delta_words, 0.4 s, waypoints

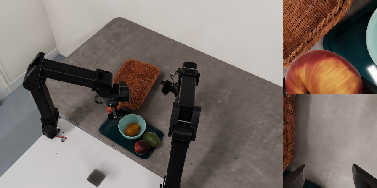R 137 1035 811, -29 90 33, 86 40 -31, 52. L -126 1033 766, 4 91 40, 35 37 -86, 80. Camera 1154, 0 78 63, 100 0 0

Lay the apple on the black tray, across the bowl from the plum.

R left 31 down 4 away 27 tipnear 2 tipleft 5 open 1 L left 16 down 24 near 40 tipaway 1 tipleft 3 close 40
